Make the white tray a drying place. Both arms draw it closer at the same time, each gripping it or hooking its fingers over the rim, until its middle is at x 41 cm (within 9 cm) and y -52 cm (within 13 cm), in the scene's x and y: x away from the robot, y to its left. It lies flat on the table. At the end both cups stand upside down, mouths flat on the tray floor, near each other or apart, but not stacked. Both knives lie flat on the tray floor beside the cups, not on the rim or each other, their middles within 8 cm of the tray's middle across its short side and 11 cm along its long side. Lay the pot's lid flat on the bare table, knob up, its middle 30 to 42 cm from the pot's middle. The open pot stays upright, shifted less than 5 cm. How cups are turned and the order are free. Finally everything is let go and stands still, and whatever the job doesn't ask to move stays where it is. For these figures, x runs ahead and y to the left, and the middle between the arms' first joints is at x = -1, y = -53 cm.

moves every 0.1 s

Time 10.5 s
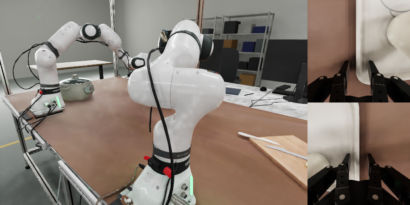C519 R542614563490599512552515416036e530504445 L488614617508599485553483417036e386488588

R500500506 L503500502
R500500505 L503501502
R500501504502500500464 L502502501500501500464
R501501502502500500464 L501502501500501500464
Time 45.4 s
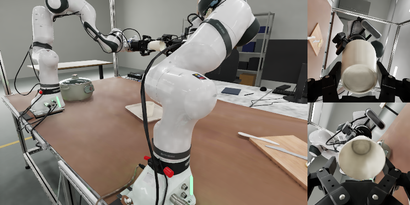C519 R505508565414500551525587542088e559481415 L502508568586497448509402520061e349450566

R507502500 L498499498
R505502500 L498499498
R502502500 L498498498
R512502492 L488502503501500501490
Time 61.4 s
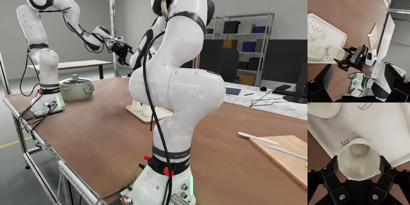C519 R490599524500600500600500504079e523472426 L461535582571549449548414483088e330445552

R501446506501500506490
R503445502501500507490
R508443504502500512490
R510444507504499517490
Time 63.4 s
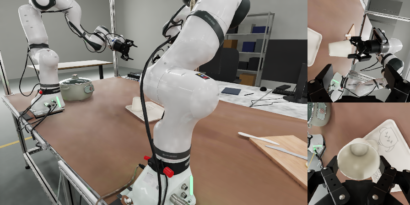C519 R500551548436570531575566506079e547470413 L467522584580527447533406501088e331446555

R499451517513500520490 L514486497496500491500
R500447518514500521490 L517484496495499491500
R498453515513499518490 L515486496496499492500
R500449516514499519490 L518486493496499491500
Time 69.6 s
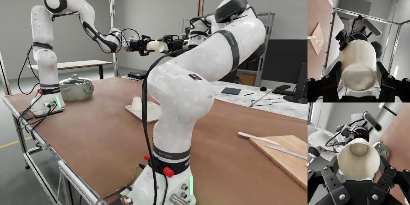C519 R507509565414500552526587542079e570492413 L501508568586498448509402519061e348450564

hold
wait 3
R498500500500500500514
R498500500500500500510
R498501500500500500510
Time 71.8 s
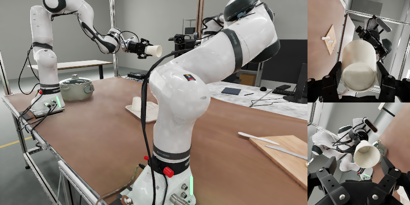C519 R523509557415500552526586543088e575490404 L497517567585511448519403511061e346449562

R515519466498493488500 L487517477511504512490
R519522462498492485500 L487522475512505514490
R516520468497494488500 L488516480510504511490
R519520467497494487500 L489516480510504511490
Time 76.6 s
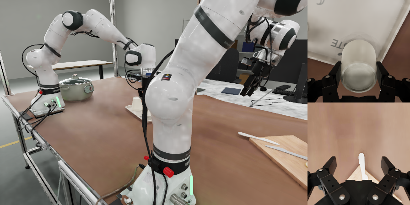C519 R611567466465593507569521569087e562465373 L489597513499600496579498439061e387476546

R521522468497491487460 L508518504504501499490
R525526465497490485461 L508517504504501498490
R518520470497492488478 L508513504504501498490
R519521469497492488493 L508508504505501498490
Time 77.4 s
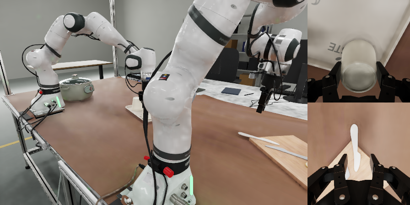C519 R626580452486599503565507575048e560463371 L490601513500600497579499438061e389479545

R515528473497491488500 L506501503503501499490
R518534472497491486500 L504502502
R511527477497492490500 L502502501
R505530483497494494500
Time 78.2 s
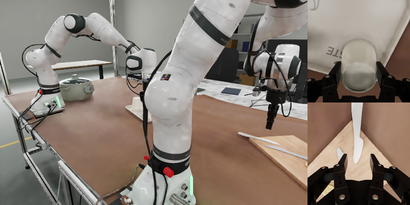C519 R633595441500600500560500580048e562464371 L492602514501600499578499438061e390480544

R498530504 L498499500
R497526506 L498499500
R497523506
R497521506
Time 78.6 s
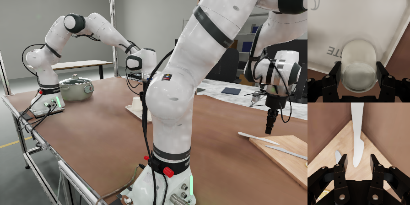C519 R633600441499600500560500580048e565467370 L492602514500600500578500438061e390480544

R497519506
R497519506
R497519506
R498518506
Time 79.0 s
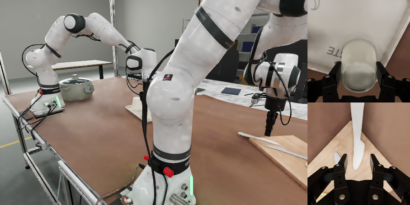C519 R633603441500600500560500580048e566468371 L492602514500600500578500438061e390480544

R498515506
R498512506
R498510506
R498510506
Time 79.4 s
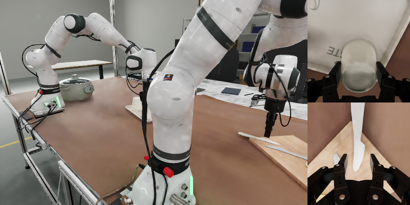C519 R633605441500600500559500580048e567469371 L492602514500600500578500438061e390480544

R498509506
R500507505
R501503503
R503500501
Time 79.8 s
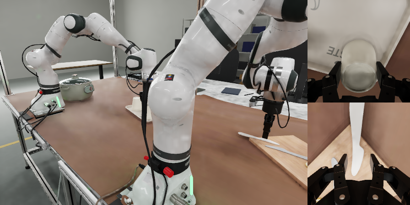C519 R632607443499600500559501581048e568470372 L492602514500600500578500438061e390480544

R502499500
R501498499
R499499499
R499499498
R499499498
R499499498
R499499498
R499499498
R499499498
R498500496
R498501494
R497505494
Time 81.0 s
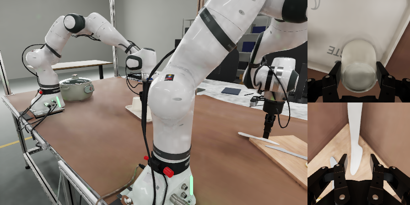C519 R633607443500600500559500581048e569471371 L491602514500600500578500438061e389480544

R497508494
R497510495
R497511498
R497511500
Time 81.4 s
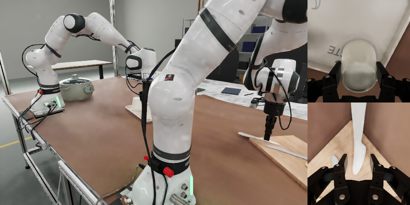C519 R633609441499600498559502581048e569471371 L491602514500600500578500438061e389480544

R497511502
R497509503
R498508504
R498506504
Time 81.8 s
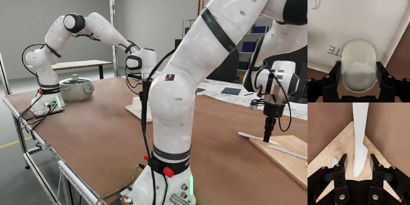C519 R632610440499600498558502581048e570472371 L491602514500600500578500438061e389480544

R499506504
R499505504
R499505504
R499504504
R499504504
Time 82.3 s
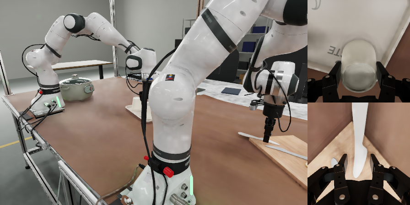C519 R632611441499600498558502581048e570472372 L491602514500600500578500438061e389480544

R499504503
R499503501
R499502500500501500460 L501500500500500500515
R499500500500500500460 L501500500500500500515
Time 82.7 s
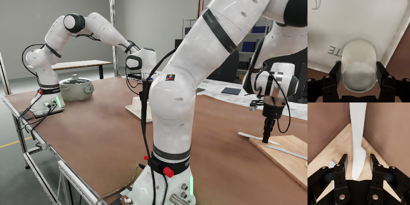C519 R632612442499600500559501581039e571473372 L491602514500600500578500438063e389480544

R499499500500500500460 L501500500500500500515
R499499498499500500469 L501500500500500500511
R498500498499500500474
R499500498499500500474
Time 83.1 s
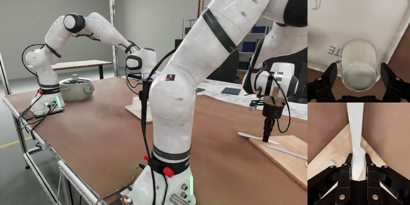C519 R632612442500600500559500581026e571473372 L491602514500600500578500438076e389479545

R499500498499500500474
R499500498
R499500498
R499500498
R499499498
R499491498 L501485499
R499483498 L500470500
R499466498 L496450503
R499449500 L490434508
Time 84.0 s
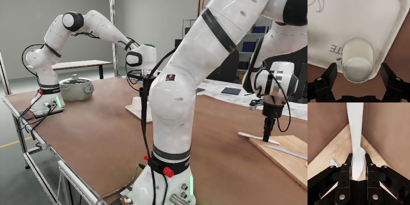C519 R632610442500600498559501581026e569471372 L492594515501600500578499438076e387476545

R499443500 L484437512
R499443499 L479446514
R498459497 L479470510
R497475497 L482489505
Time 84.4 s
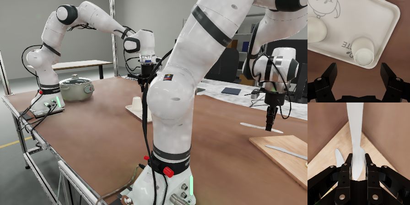C519 R633597442502600497560502580026e563465372 L489577519502600501579499439076e380468547

R495487497502499502490 L487501500498502502500
R495493499503499503490 L491506497498502502500
R496493500503499503490 L494505497498502501500
R497492501504499503490 L497503498
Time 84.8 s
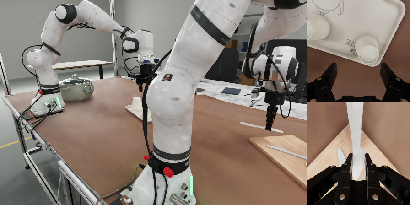C519 R632596441501600497560502580026e562465372 L486578519500600501579501438076e379467547

R499492501503499502490
R499493500 L502499500
R499495500 L502498500
R499497500 L501498500
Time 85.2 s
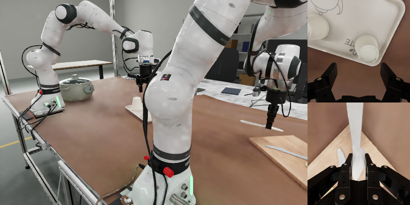C519 R632594442499600500559501581026e561464371 L487578518500600500578500438076e379467547

hold
hold
hold
hold
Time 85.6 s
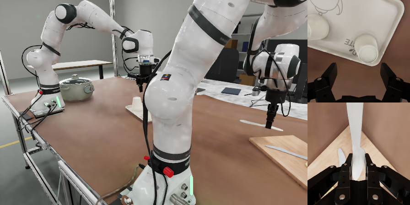C519 R632594441499600499559501581026e561464371 L487578518500600500578499438076e378467547

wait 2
R492500506 L494496509
R483499512500501500490 L487492517
R472497521500502499490 L479487528
R464495527500503499490 L474483535
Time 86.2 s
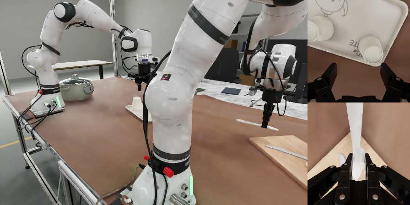C519 R627594444497600500559502581026e559463372 L484576523500600500578500438076e375464548

R460494530499505498490 L470481538
R472494522500504497490 L476486528
R473495522500505497490 L476486526
R472495523501505497490 L476487526
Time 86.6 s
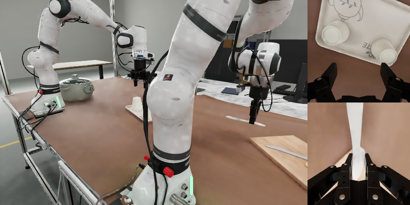C519 R617593451498600499561503580026e555460376 L477572532500600500578500438076e367458551

R467495527501505498490 L474486530
R474496524501504498490 L480488525
R473495525501505497490 L478487527
R471494526501505497490 L477486528
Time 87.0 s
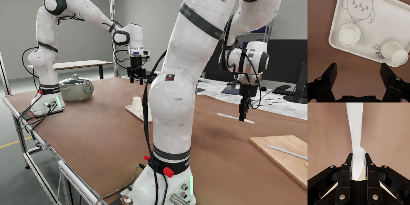C519 R607592458497600498563503578026e551458379 L470568540500600500578500438076e360454553

R467494530501505497490 L474485531
R474494525501504498490 L479487525
R473494526501505497490 L477486526
R472493527501505497490 L475486527
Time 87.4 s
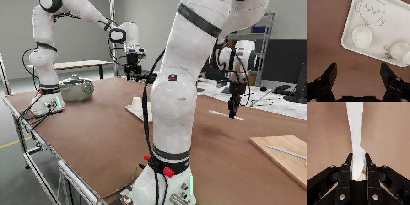C519 R598591464498600498565503576026e548457382 L463565549500600500578500438076e353451553

R467493530501505498490 L472485530
R473494526502504498490 L478487524
R472494526502504498490 L476487524
R471493527501505497490 L473487524
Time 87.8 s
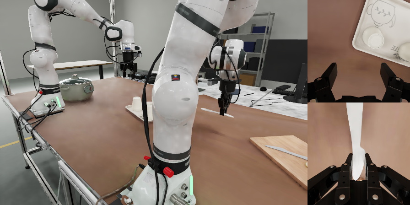C519 R588590471497600498566503575026e545456384 L456562556500600500578500438076e345448553

R467493531501506497490 L470486528
R474494527502505498490 L476488523
R472493527502504498490 L473487523500500500494
R471493528502504498490 L471486523500500500494
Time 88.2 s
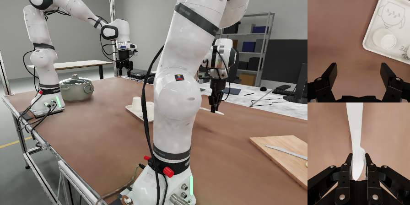C519 R579589477498600498569503573026e543456387 L448560564500600500578500438073e337446553

R467492531501505498490 L467486525499500500494
R473493527501505498490 L473487520
R472492529501505498490 L470487521499499501500
R472491531501505498490 L468487521499498501500
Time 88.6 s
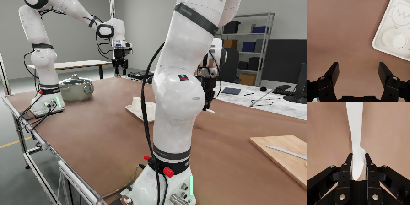C519 R568589483498600498571503571026e541456390 L439558571500600499579499439070e330445552

R469491535502505498490 L464487523498498502500
R476492530501504499490 L471488519
R475493531501504499490 L469487519498498501500
R474494532501504499490 L467488519498498501500
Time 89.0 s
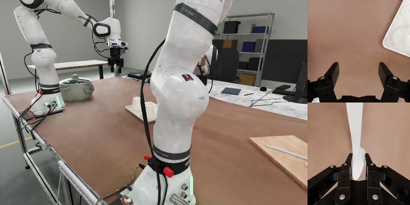C519 R559587490499600499573502568026e539456393 L430557577499600497580499441070e322445551

R469495536501504499490 L463488521498497501500
R476497532501504500490 L471488517
R475499533500504500490 L469488517498498501500
R474501535500504500490 L467488517498498501500
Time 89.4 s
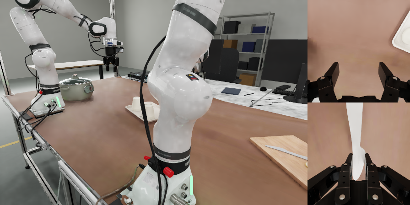C519 R549585496500600499575501566026e537456395 L421556583498600496582499443070e315446550

R469502539501504500490 L462489520498498501500
R475504535501503501490 L470490516
R474505536501503501490 L467490517498498501500
R474506537500504501490 L464490517
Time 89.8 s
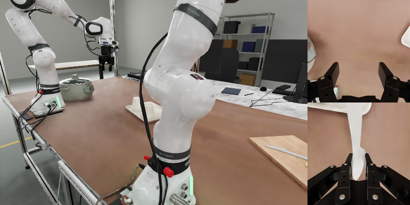C519 R540584502500600499576501565026e537457399 L411555587497600493583498445070e309447548

R470506541500504501490 L460490520499498501500
R475507536500504501490 L468490517
R474507537500504501490 L465490518500498501500
R473508538500504500490 L462490519501498502500
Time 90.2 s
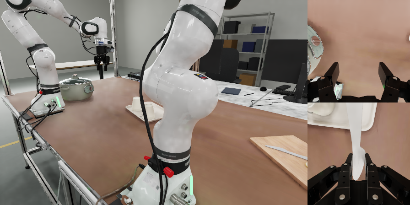C519 R530583509499600499578501563026e537460404 L401555591497599489585497448070e302448545

R469508541500504500490 L457491523501498502500
R475509535500504500490 L465491521
R474509536500504500490 L463490521501499502500
R474510537500505500490 L461490521501499502500
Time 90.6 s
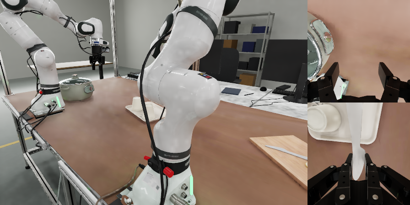C519 R520582516499600499579502561026e537463410 L391555595496599487586496450070e297450542

R470510541500505499490 L456490524501498503500
R476511536500504499490 L464491521502498502500
R474512537500504499490 L462491521502498502500
R473512538500505500490 L460491522502498502500
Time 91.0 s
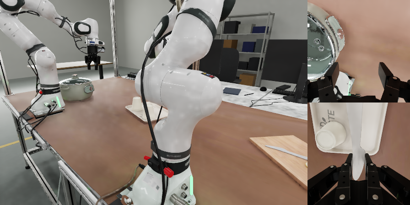C519 R511582523499600499581502559026e535466416 L381555600496599485588497452070e293452539

R469512540500505499490 L454491524501498502500
R476513535500504499490 L463490521
R477521534500504499490 L461490521501499502500
R478530534500505499490 L458490522502498503500
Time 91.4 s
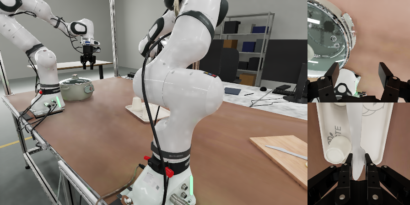C519 R501582529498600499582502557026e533471422 L371555604496598483589496454070e290454536

R477536536500505499490 L452491525501498503500
R482548531500505499490 L448491527501497503500
R489557525500504498490 L446491527501497503500
R497564519500503498490 L446490527501497503500
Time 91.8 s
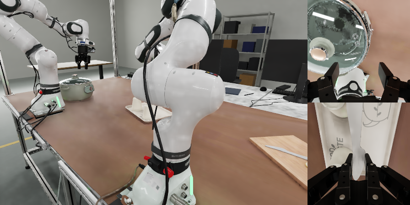C519 R495590534499600498583502555026e531477429 L358555610495598481590496457070e289456533

R501561517501503499490 L449495525501497503500
R502555516 L453498523501497503500
R502546515501502499490 L459500521501498504500
R501538514501502498490 L464501518501498504500
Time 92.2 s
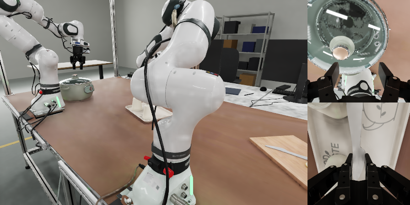C519 R496602534498600497583504555026e532483433 L347557614495598479591496459070e289456530

R500531514502502498490 L471499516501499504500
R500528514502502498490 L477502515501499504500
R500527513502502498490 L482504514502500504500
R501527512502502498490 L484505514502500504500
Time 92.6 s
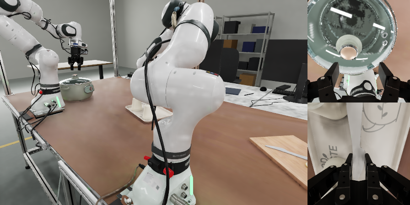C519 R496605535497600497583504555026e532485435 L343559615496598478592495460070e289457530

R500527512502502498490 L486506514503500504500
R500527512502502498490 L486506515503500504500
R500526512502502497490 L486507516502500504500
R500526512502502497490 L486507516502500505500
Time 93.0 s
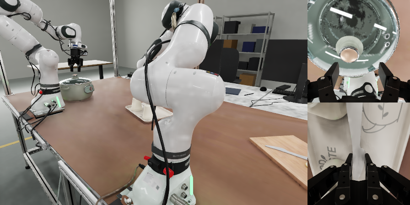C519 R496607535498600497584503555026e532486435 L343561614496598479592495460070e288457530

R500524512502502498490 L486505516502500505500
R500523512502502498490 L487502517502500505500
R501521511502502498490 L487500517502500505500
R501520511502502498490 L487499517502500505500
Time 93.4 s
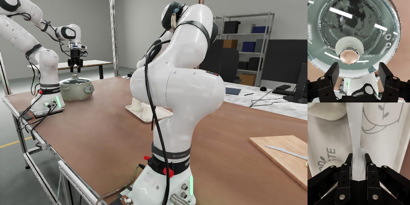C519 R496608535498600497584503555026e532487436 L343563614496598479592495460070e288457530

R501520511502502498490 L487499517502500505500
R500520511502502498490 L487499517502500505500
R499519509 L490498515501499504500
R498515506 L494497512500499503500
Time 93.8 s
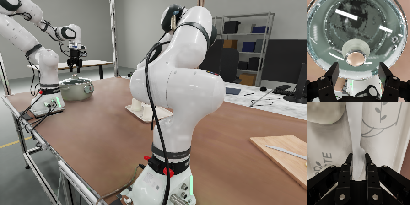C519 R496612537499600499584501554026e532489437 L340563617494598480592498460070e289456531

R499509504 L497497508
R501502502 L499498504
R502497501 L500498501
R502495499 L501499498
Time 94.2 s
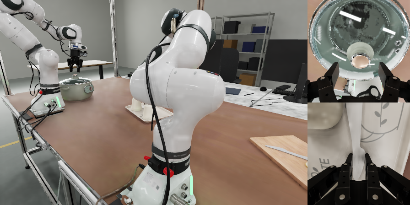C519 R496614538499600499585501553026e532491439 L339563619492598480592500461070e291454533

R501496497 L501498497
R501496496 L501498497
R501497496 L501498497
R501497496 L501498497
R501497496 L501498497
R501497496 L501498497
R500497496 L502498497
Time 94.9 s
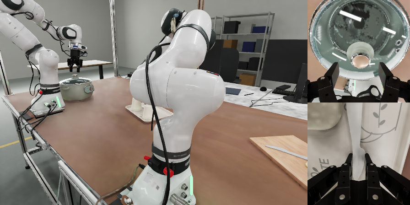C519 R496614539499600500585501553026e532491439 L339563619492598480592500461070e292454533

R500498495 L502498498
R500499495 L502498498
R500500496 L502498498
R501500497 L502498498
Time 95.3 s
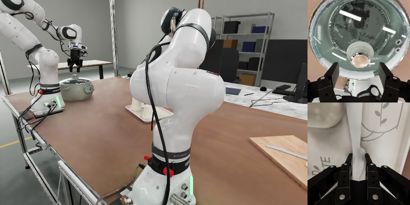C519 R496613538500600500584501554026e532490438 L339563619492598480592500460070e291454533

L502499499
L501499499
hold
hold
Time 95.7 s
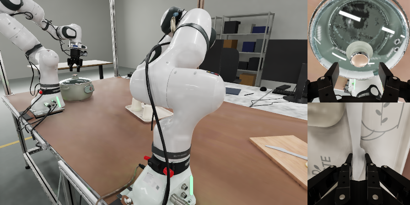C519 R496613537500600499584501554026e532490438 L339562619492598480592499460070e291455532

L500502499
L500502499
L500502499
L500502499
hold
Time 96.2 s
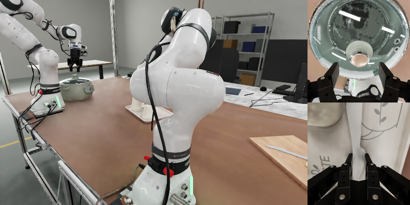C519 R496613537500600499585501553026e532490438 L339562618492598480592499460070e291455532

hold
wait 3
R499500500500500500514
R499500500500500500512
R499500500500500500512
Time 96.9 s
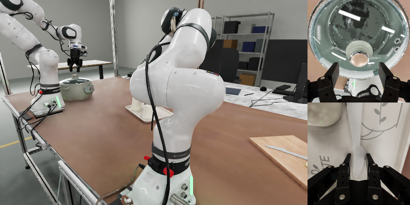C519 R496613537500600499585501553035e532490438 L339562618492598480592499460070e291455532

R499500500500500500506
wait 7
R499485501
R499471501
R499448500
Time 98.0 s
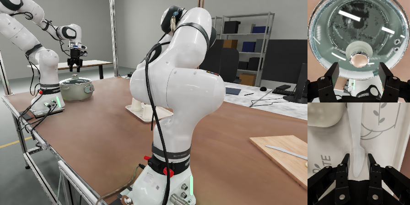C519 R496610538500600500585500553038e531488437 L339562619492598480592499461070e291455532

R500430499
R514428488
R528433478499497501500
R539457468499496501500
